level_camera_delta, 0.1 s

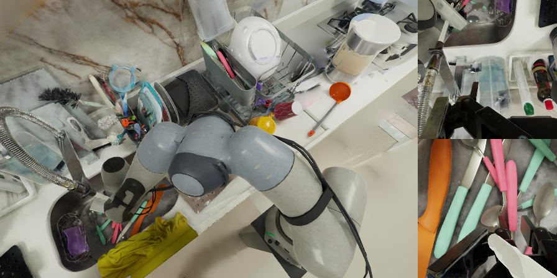R -406 951 126, -26 93 -27, -96 -21 19, 25. L -450 420 -57, -29 88 38, -83 -3 -56, 88. Camera 1014, 0 90 44, 100 0 0

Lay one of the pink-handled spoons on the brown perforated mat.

R489523500503500501499 L500500500500500500501
